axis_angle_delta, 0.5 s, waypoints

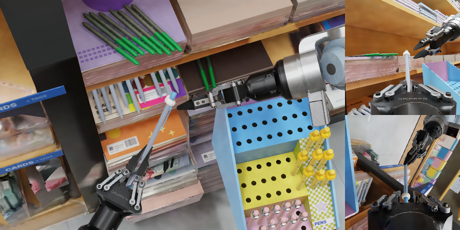R 575 -28 263, 15 90 -40, -45 42 79, 28. L 536 52 197, 74 -66 11, -66 -75 -8, 9. Camera 115 103 1162, 44 -10 -89, -23 -97 0

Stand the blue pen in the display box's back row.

right position: 0.4 3.3 -1.9; rotation: 0.71 0.70 -0.05 0.7; gripper: 2.4
left position: 0.0 -0.1 0.4; rotation: 0.10 -0.90 -0.43 0.6; gripper: 0.0
